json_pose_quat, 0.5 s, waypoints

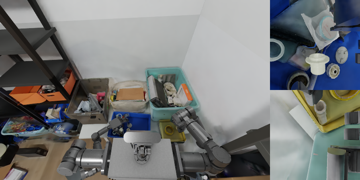R 367 -381 155, 20 -41 -89, -93 -38 -3, 57, tips -59 -59 141, -74 -125 141, -50 -144 139, -6 -90 64. L 353 197 60, -20 -22 -96, 88 -46 -8, 118, tips -61 51 145, -88 182 129, -68 210 123, -11 105 32. Camera -111 8 1214, 66 5 -75, 3 -100 -3
{"right": {"position": [0.367, -0.381, 0.155], "rotation": [0.116, 0.805, -0.545, 0.202], "gripper": 0.057, "thumb": [-0.059, -0.059, 0.141], "index": [-0.074, -0.125, 0.141], "middle": [-0.050, -0.144, 0.139], "ring": [-0.006, -0.090, 0.064]}, "left": {"position": [0.353, 0.197, 0.060], "rotation": [0.043, 0.843, 0.518, -0.142], "gripper": 0.118, "thumb": [-0.061, 0.051, 0.145], "index": [-0.088, 0.182, 0.129], "middle": [-0.068, 0.210, 0.123], "ring": [-0.011, 0.105, 0.032]}}

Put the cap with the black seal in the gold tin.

{"right": {"position": [0.366, -0.382, 0.153], "rotation": [0.118, 0.805, -0.545, 0.202], "gripper": 0.060, "thumb": [-0.059, -0.060, 0.141], "middle": [-0.050, -0.143, 0.139]}, "left": {"position": [0.353, 0.197, 0.053], "rotation": [0.042, 0.842, 0.518, -0.144], "gripper": 0.121, "thumb": [-0.061, 0.052, 0.145], "index": [-0.088, 0.181, 0.129]}}
